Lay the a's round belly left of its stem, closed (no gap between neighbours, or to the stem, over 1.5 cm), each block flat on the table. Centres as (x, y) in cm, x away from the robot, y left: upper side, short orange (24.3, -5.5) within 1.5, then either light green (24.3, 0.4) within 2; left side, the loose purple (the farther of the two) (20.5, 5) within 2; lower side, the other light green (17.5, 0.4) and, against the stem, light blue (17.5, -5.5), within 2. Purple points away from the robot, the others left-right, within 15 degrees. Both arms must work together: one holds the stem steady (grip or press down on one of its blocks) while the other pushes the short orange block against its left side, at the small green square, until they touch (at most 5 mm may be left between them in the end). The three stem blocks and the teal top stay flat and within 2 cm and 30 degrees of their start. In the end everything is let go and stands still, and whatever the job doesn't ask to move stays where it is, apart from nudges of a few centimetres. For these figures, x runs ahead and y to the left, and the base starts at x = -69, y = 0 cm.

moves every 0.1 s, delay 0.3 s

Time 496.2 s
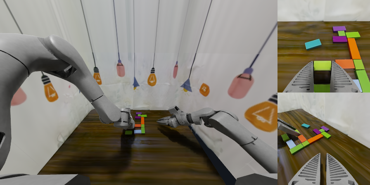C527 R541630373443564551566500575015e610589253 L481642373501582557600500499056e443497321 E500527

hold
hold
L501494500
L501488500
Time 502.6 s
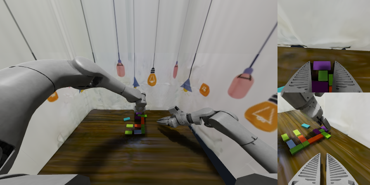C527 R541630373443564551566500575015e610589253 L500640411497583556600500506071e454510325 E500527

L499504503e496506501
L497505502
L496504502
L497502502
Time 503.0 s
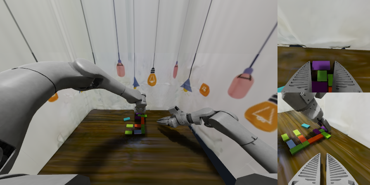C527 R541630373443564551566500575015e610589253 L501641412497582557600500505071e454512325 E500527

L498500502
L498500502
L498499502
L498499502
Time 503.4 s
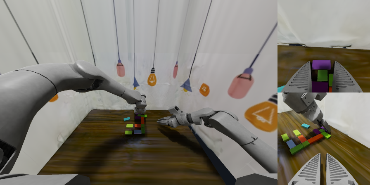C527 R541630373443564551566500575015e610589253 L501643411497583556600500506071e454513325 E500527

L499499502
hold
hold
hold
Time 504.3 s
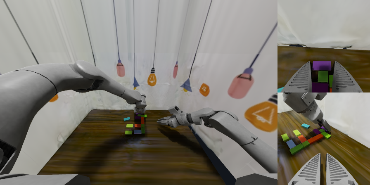C527 R541630373443564551566500575015e610589253 L500643412497582557600500506059e454513325 E500527

L501500500500500500493
L501500500500500500493
L501495499
L500489499
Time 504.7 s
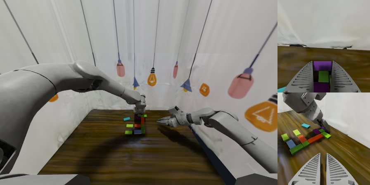C527 R541630373443564551566500575015e610589253 L500642412497582557600500506057e453513325 E500527

L499484500
L499486500
L497487497500503500490
L495487495499505500490
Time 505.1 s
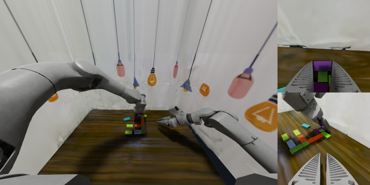C527 R541630373443564551566500575015e610589253 L501640412497582557600500505057e453511325 E500527

L494485495500506500490
L496488497500504500490
L494494494500506500490
L493498491500510500490
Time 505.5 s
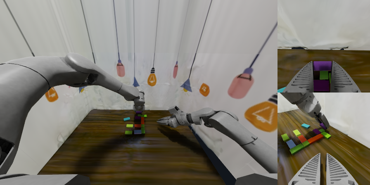C527 R541630373443564551566500575015e610589253 L500634410501582557600500500056e449506324 E500527

L490499488500512500490
L493498492500508500490
L493498492500508500490
L493498490500511500490
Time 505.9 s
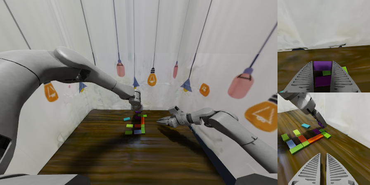C527 R541630373443564551566500575015e610589253 L497633407508582556599500487056e443502322 E500527

L490499487500512500490
L493498492500508500490
L493498491500508500490
L493498490500510500490
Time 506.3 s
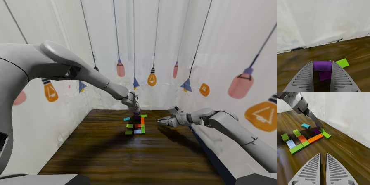C527 R541630373443564551566500575015e610589253 L495633403514582555597500475056e437499321 E500527

L490499488500511500490
L493498492500508500490e482498494
L493498491500508500490e482499494
L493499489500510499490
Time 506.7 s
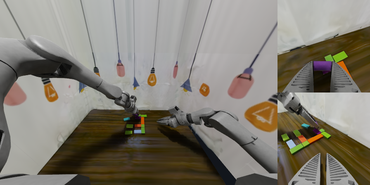C527 R541630373443564551566500575015e610589253 L492633398523582552592500460056e431496318 E500527

L490500487500511500490
L493498492500508500490
L493498492500508500490
L492499490500511500490
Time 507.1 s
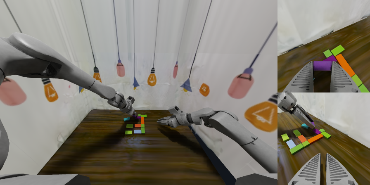C527 R541630373443564551566500575015e610589253 L489633394530582548585500448056e425495316 E500527

L491499488500512500490
L493498493500508500490
L493498493500507500490
L492499490500510500490
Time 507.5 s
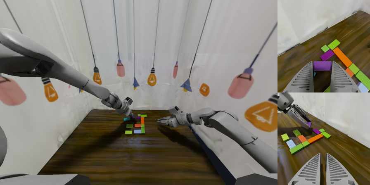C527 R541630373443564551566500575015e610589253 L487633390536582544578500437056e422494314 E500527

L490499489500511500490e484502492
L492498494501508500490e485503493
L492499493500507500490
L492500489500510500490
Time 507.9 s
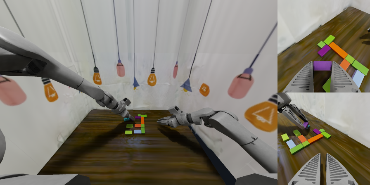C527 R541630373443564551566500575015e610589253 L485633386542582538568499427056e418493312 E500527

L490499490500511500490
L494497495501508499490e487505494
L495497495501508499490e485506493
L491500490500510499490
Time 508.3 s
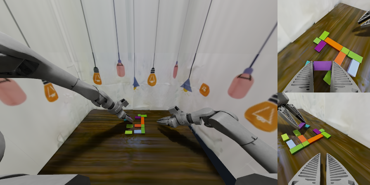C527 R541630373443564551566500575015e610589253 L481634380547583531556499417056e413494309 E500527

L489501488500511500490
L494499493500508500490
L495497494501508499490
L493498492501510499490e488508494
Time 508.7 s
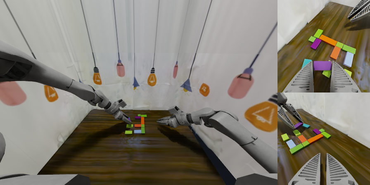C527 R541630373443564551566500575015e610589253 L478633376551582524543499410056e409495307 E500527

L493498491500510499490e487509494
L493500492500507500490
L493503493500507500490
L496502493500508499490
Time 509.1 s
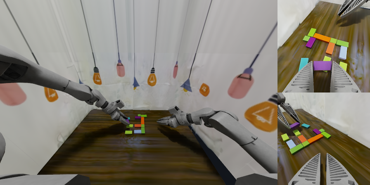C527 R541630373443564551566500575015e610589253 L476632373555582517531499405056e407497306 E500527

L495503493500507500490
L496503493500506500490e494508498
L497502494500506500490e493509498
L495504495500505500490
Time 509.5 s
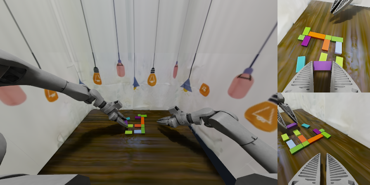C527 R541630373443564551566500575015e610589253 L474633370556582512522499403056e406499306 E500527

L496504497
L499501498500503499490
L499502497500503499490
L499502497501503499490
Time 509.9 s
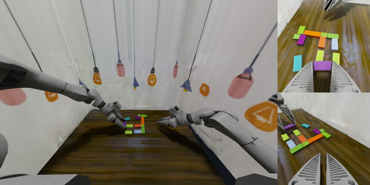C527 R541630373443564551566500575015e610589253 L472635367556582508514499401056e404501306 E500527

L499502496501504500490
L498502496500504500490
L498503497500503500490
L498503497500503500490
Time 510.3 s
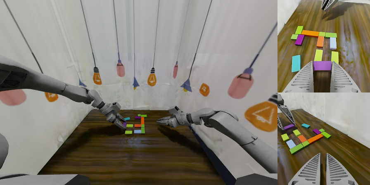C527 R541630373443564551566500575015e610589253 L471635366557582505510500400056e404502306 E500527

L499502496500504499490
L499502496500504499490
L499503497500504500490
L499502497500504500490
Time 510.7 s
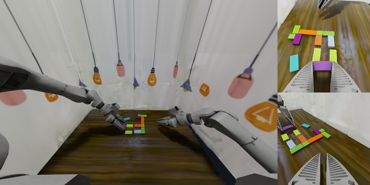C527 R541630373443564551566500575015e610589253 L470636365557582503506499400056e404503306 E500527

L499502497501504500490e498505500
L500501498e497504499
hold
hold
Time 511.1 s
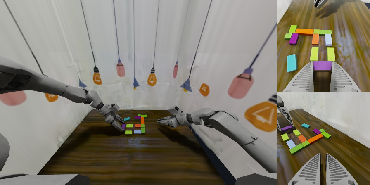C527 R541630373443564551566500575015e610589253 L469637363557582500500500400056e404504307 E500527

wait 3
L501503500
L501506500
L500506501
L500506502
